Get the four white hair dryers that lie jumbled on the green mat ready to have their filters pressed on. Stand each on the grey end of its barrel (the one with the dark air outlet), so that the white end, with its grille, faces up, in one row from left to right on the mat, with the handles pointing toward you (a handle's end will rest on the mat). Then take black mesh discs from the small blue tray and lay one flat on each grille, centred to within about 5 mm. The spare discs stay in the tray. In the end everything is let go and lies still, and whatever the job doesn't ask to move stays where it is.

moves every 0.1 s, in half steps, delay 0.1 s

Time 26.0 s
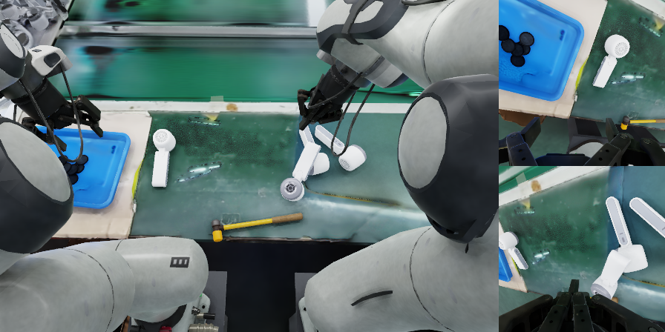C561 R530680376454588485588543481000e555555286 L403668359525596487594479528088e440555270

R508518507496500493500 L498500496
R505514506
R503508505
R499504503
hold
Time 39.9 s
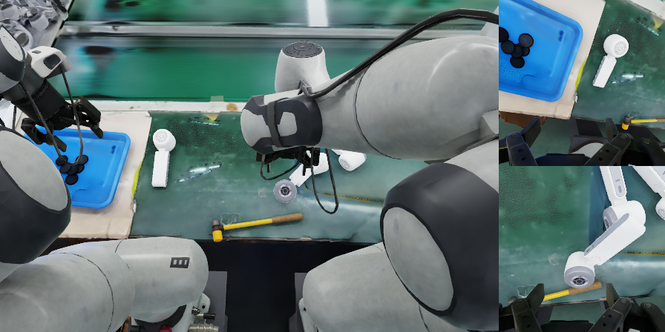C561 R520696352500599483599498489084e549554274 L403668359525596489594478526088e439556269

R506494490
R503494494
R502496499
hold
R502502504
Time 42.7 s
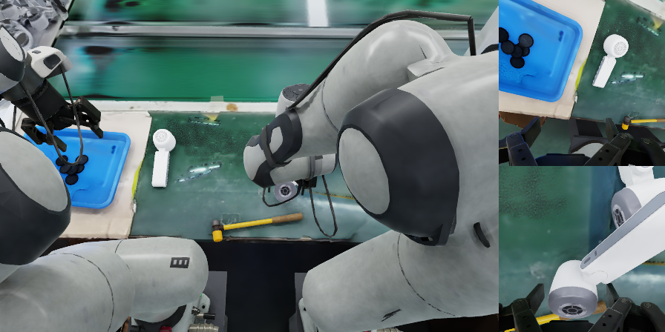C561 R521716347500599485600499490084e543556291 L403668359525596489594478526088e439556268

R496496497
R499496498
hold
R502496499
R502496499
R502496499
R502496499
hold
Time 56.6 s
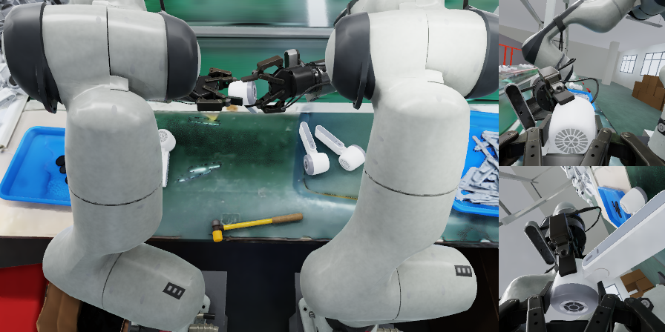C561 R493664391405493469508589455061e551580336 L495664392598499482483481403059e456575333

R500502500502500499525 L502500495
R500500500500500500517
R502504504501500497505 L497494506
R504504503 L493492508
R502504504 L493492508
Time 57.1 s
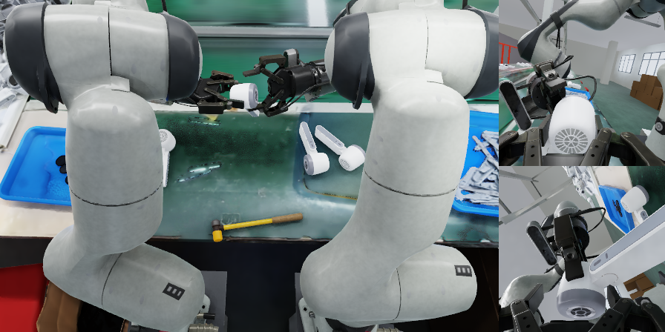C561 R492664391405493469508589455086e551580336 L496665391598499481481480404059e456575333

R504506503 L493492508
R504506503 L493492508
R504506503 L495492507
R503506501 L495494507
R503504501 L496494505
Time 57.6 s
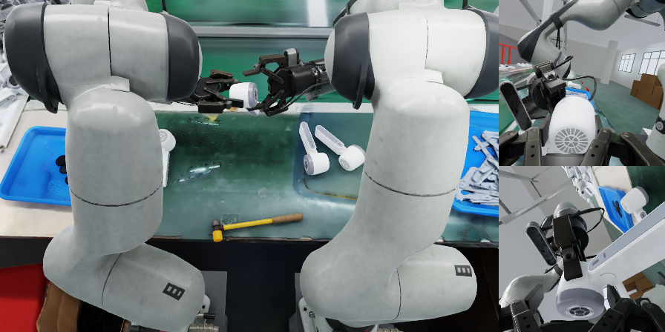C561 R492664391405493469508589455086e551580336 L496665391598500481481481404059e456575333

R502504499 L497496504
L499496503
R536502508
R567500516 L501504502
R606510517510488488500 L501512502
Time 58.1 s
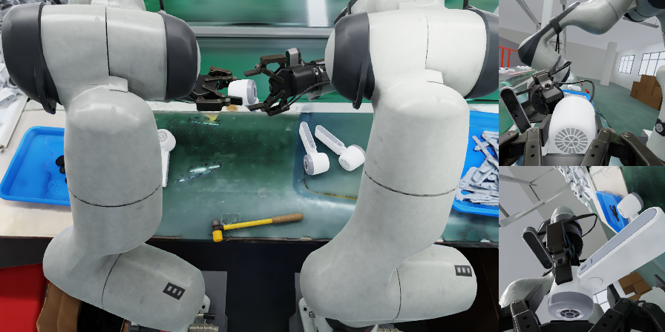C561 R494666393405496470510589456086e551581336 L495662391598498481481482403059e456575333

R633524512522478477500 L501514502
R628534498536466461500 L495524503489492508490
R609542488544458450500 L488532502482484514490
R587548481551454442500 L477546503472470524490
R575548474553452438500 L470548502464458530490
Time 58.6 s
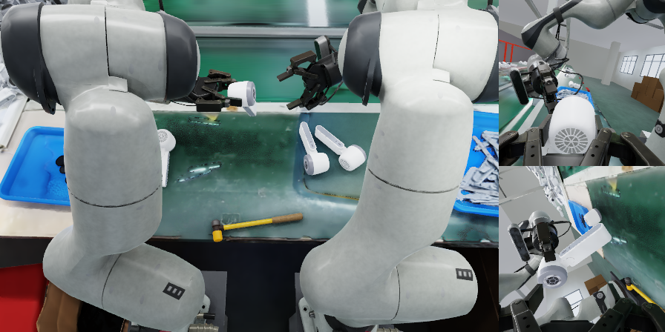C561 R518675396411526462536590477086e555581336 L494666392599501484485475404059e456574332

R569544468554452435500 L463548503455446535490
R571540463554452435500 L465544503450436538490
R573540455552454436500 L467542502448432539490
R575542445552456439500 L470542498446430540490
R577544439552456439500 L469542496446430540490
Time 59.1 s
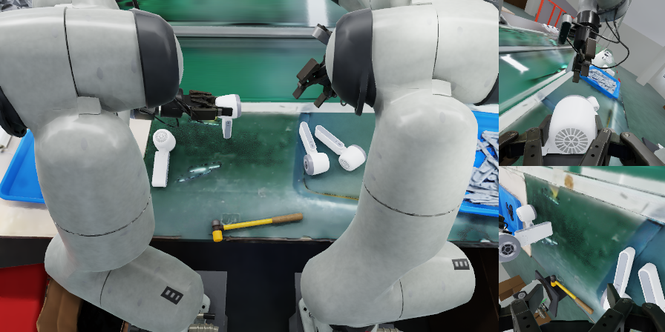C561 R535688399448576461574563523086e548572327 L485679393596527511524448418059e452565319

R576548435550456440500 L467542497447430537490
R570546431547458444500 L465542498447430537490
R566544432545460447500 L461546498447432537490
R553536434538468455500 L461550498448434539490
R542530437531476464500 L462552500448434539490
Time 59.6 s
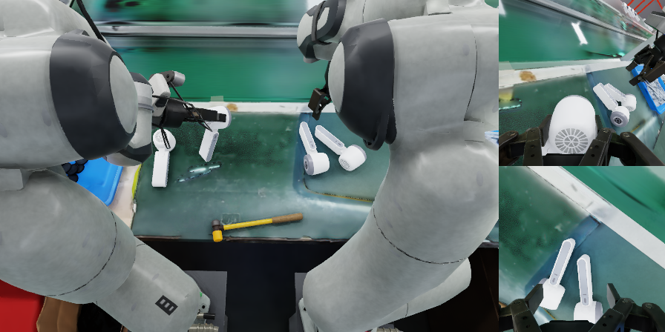C561 R552698398494599486580513559086e546562311 L476690392573561531568438461059e446557299

R521516441516486478500 L461558498447436541490
R507506449504494491500 L458562497445438542490
R500498457 L453564497445440545490
R500496466 L448570500445440545490
R498496467 L445576502446442547490
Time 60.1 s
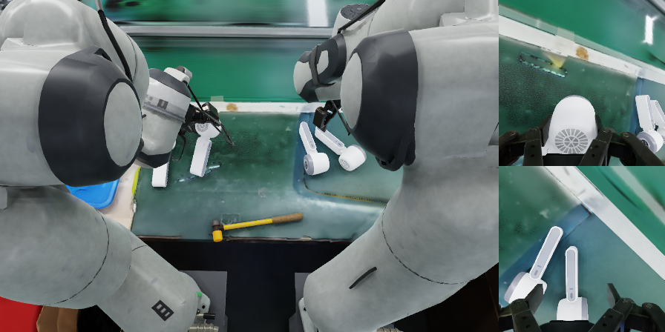C561 R556701394507600499575496566086e547559304 L468699391542586527587453514059e449556297

R498498467495498498500 L443582503446444547490
R497498468 L448576509452450546490e576532584
R497496472 L452570516459454542490e580536584
R498496483 L464554521471468531490
R498496492 L475540522483484520490
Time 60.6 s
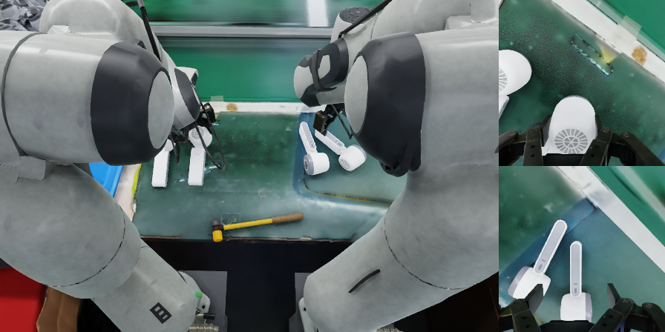C561 R556701391508600497575496567086e548559302 L461708388517598509584481550059e455558304

L483526520491496514490
L488516515495500507490
R502504504 L492510511497500506490
R502504504 L495508512
R502504504 L497508511
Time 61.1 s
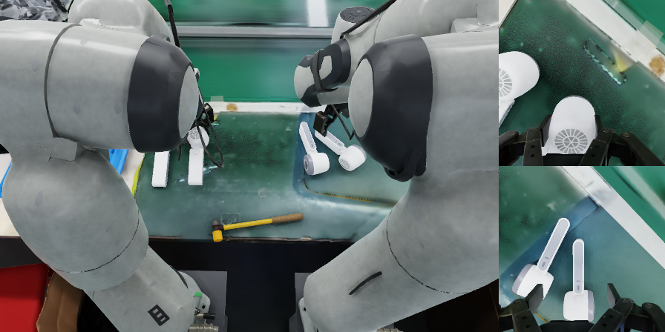C561 R556700390507600497575497567086e548558301 L459711390512599505582487555059e459560308

R502504504 L497510508
R502504504 L498508505
R502504504 L496506502
R502504504
R502504504
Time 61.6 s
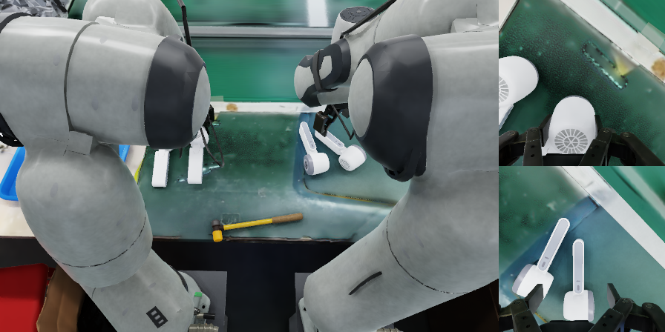C561 R556700390507600497575497567086e548558301 L458713391509600504583490555059e462561310

R502504504 L501496497
R502504504 L501496497
R502504504 L503496496
R502502504 L503496496
R501500506 L503496496
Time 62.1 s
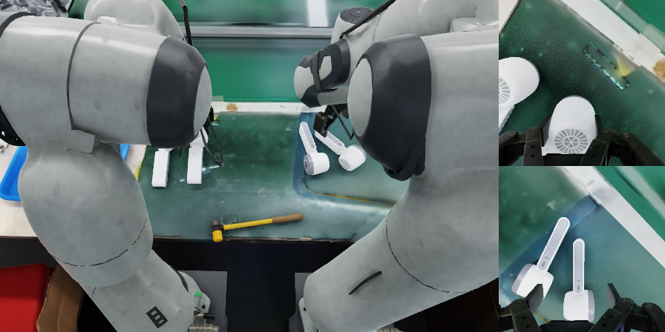C561 R556701390507600496575497567086e548558301 L458713391509600504583491555059e462562310

R501498506 L503496496
R501498506 L503496496
R500498504 L503496496
L503496496
L503496496
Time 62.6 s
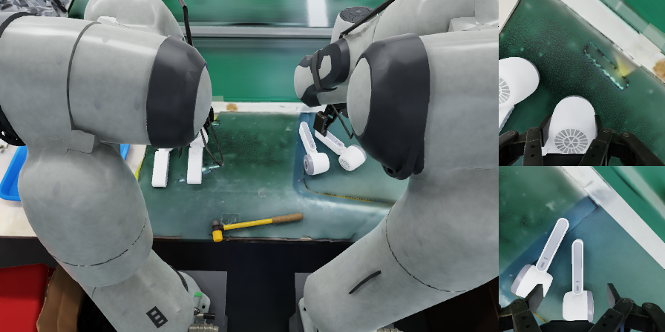C561 R556701390508600496575497567086e548558301 L458713391509600504583491555059e462562310

L503496496
L503496496
L504504498502500499490
L504510498504500500490
L502516499505500502490
L503520501508500503490
L502524504509500504490
L500528504509500504490
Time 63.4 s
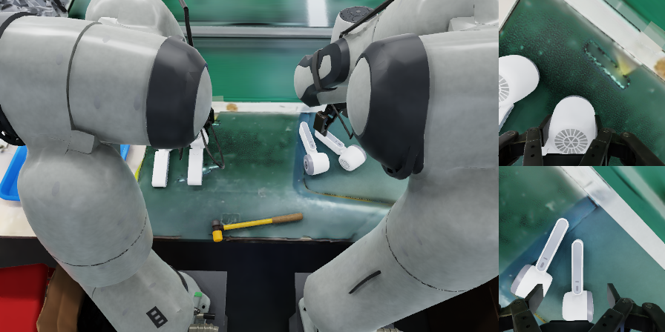C561 R556701390508600496575497567086e548558302 L459714390508600505583490555059e462562310

L497528506509500504490
L492526506507500505490
L490524507505500504490
L489522508505500504490
L487522509505500504490
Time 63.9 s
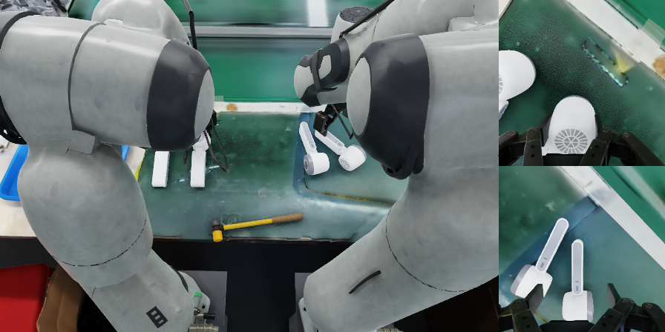C561 R556701390508600496575497567086e548558302 L460715390508599507583489555059e463562310

L487522509505502504490
L488522507
L491518505
L494510505
L496506505
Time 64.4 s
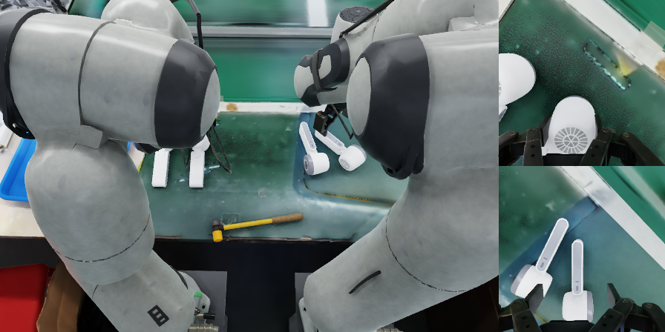C561 R556701390508600496575497567086e548558302 L459717390507599510583489555059e464563312

L496504505
L496502505
L495500503
L495500503
L495500503
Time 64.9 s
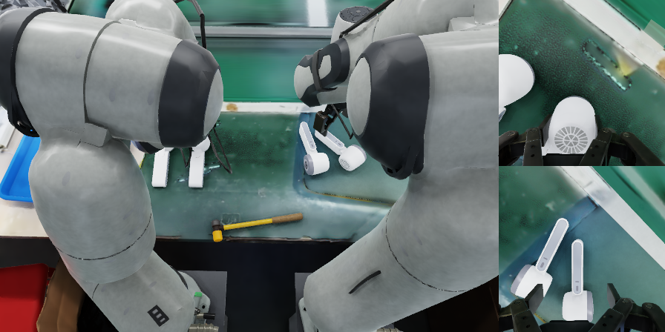C561 R556701390508600496575497567086e548558302 L459717391507599510583489554059e465563313

L495500503
L495500503
hold
hold
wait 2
R507518492502500499466
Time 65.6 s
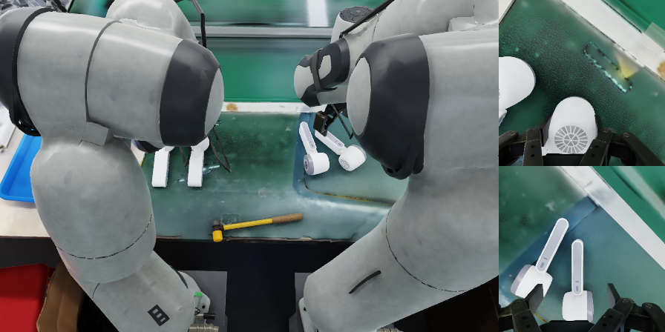C561 R556701390508600496575497567086e548558302 L458717391506599510583489554059e465563313

R514536484502500499466
R518562479502500499468
R524582476502500499485
R523588479
R518586486
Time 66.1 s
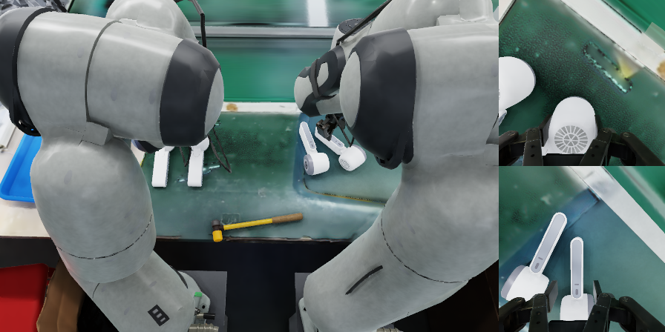C561 R558708388509600497575495566052e547560306 L458717391506599510583489554059e465563313

R511572492
R504560495 L505500497
R501538497 L508500498
R500518500 L508500498
R501506502 L508500498
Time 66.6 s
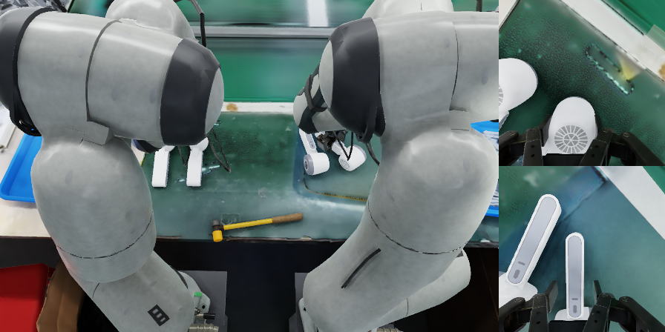C561 R560720387510599496574495566052e544564315 L457717391506599510583490555059e465563313

L508500498
R500498504 L508500498
R499498503 L508500498
L508500498
L508500498
